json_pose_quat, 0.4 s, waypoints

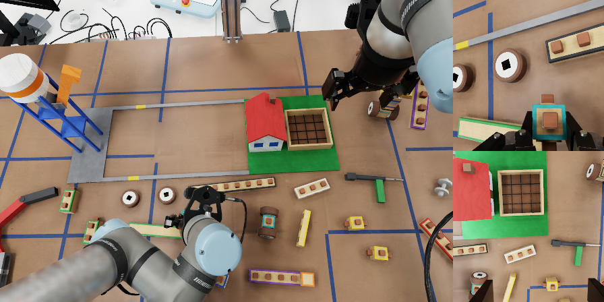R 502 -246 335, 2 -4 -100, 1 -100 4, 87. L 344 127 53, 35 34 -87, -6 -92 -39, 32. Camera 192 -19 828, 41 5 -91, 0 -100 -5
{"right": {"position": [0.502, -0.246, 0.335], "rotation": [0.021, 1.000, 0.005, 0.009], "gripper": 0.087}, "left": {"position": [0.344, 0.127, 0.053], "rotation": [0.189, -0.966, 0.062, -0.167], "gripper": 0.032}}

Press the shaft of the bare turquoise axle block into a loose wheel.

{"left": {"position": [0.367, 0.179, 0.058], "rotation": [0.272, -0.918, 0.283, -0.055], "gripper": 0.000}}
